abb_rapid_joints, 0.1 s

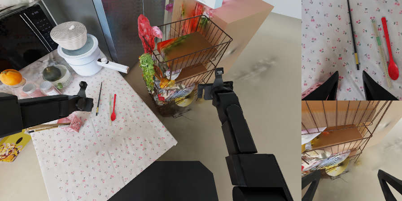R joints -6 8 0 -85 0 1 35, 606 -261 209, 83 -7 -56, 1 -99 14, 99. L joints 46 -46 -95 70 86 25 -19, 560 361 104, 42 5 -90, -8 -99 -9, 41. Torso joints 180. Base. Camera 218 27 733, 50 0 -86, 0 -100 0
T_ROB_R: MoveAbsJ [-5.8,7.7,0.4,-85.1,0.4,0.8,35.1], vmax, fine, tool0;
T_ROB_R: g_MoveTo 99.0;
T_ROB_L: MoveAbsJ [46.0,-45.7,-95.4,70.0,86.4,24.8,-18.7], vmax, fine, tool0;
T_ROB_L: g_MoveTo 41.0;
Set_torso [180.0];
Set_base [0.0,0.0,0.0];

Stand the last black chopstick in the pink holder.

T_ROB_L: MoveAbsJ [40.8,-42.4,-90.7,65.1,86.6,24.1,-10.8], vmax, fine, tool0;
T_ROB_L: g_MoveTo 42.3;
